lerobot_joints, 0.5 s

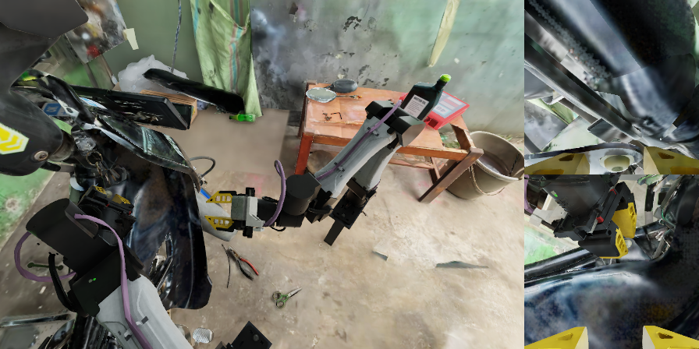R joints 75 92 53 48 35 -34, 207 117 692, 76 64 12, 52 -71 49, 26. L joints -2 71 65 -17 21 -115, 392 239 703, 85 -38 -36, 50 38 78, 26. Camera -28 231 1151, 38 -45 -81, -76 -64 0
{"right_j1.pos": 75.4, "right_j2.pos": 92.2, "right_j3.pos": 52.9, "right_j4.pos": 47.9, "right_j5.pos": 35.2, "right_j6.pos": -34.2, "right_grip.pos": 28, "left_j1.pos": -1.5, "left_j2.pos": 70.7, "left_j3.pos": 64.9, "left_j4.pos": -16.6, "left_j5.pos": 21.3, "left_j6.pos": -114.9, "left_grip.pos": 27}

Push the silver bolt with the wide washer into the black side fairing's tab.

{"right_j1.pos": 75.4, "right_j2.pos": 92.2, "right_j3.pos": 52.9, "right_j4.pos": 47.9, "right_j5.pos": 35.2, "right_j6.pos": -34.2, "right_grip.pos": 28, "left_j1.pos": -0.7, "left_j2.pos": 65.6, "left_j3.pos": 65.4, "left_j4.pos": -22.6, "left_j5.pos": 23.0, "left_j6.pos": -114.2, "left_grip.pos": 28}
